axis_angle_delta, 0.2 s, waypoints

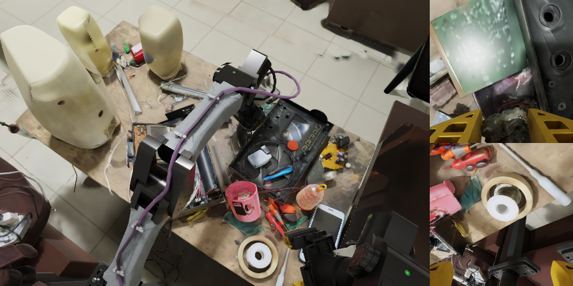R 242 -128 168, -1 37 -93, -73 -63 -25, 72. L 549 108 72, 31 -12 -94, -38 -92 -1, 32. Camera 150 0 757, 37 20 -90, 48 -88 0

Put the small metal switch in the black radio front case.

right position: 0.0 0.0 0.0; gripper: 7.2
left position: 1.3 -4.9 3.1; rotation: -0.23 -0.67 -0.71 10.6; gripper: 0.0
